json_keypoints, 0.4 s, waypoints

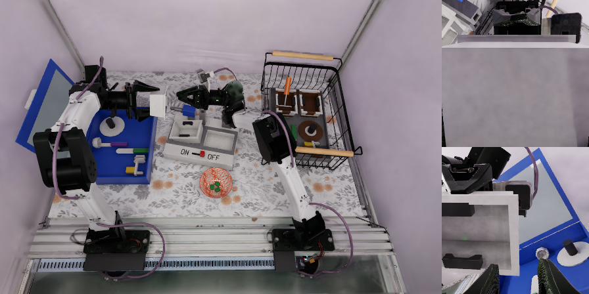R 458 108 207, -10 98 16, 83 17 -53, 25. L 402 189 251, 24 -94 -26, 54 -9 84, 72. Camera -165 8 937, 50 -4 -87, -2 -100 4
{"right": {"points": [470.1, -9.5, 187.9, 439.8, 104.7, 218.8, 476.8, 112.2, 195.1]}, "left": {"points": [373.2, 301.0, 281.6, 426.4, 184.4, 289.2, 376.9, 192.8, 212.6]}}

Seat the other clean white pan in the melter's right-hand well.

{"right": {"points": [463.3, 24.8, 193.5, 430.0, 138.2, 226.2, 471.6, 146.9, 199.6]}, "left": {"points": [372.7, 300.7, 281.7, 423.4, 184.7, 283.6, 379.5, 192.4, 216.4]}}
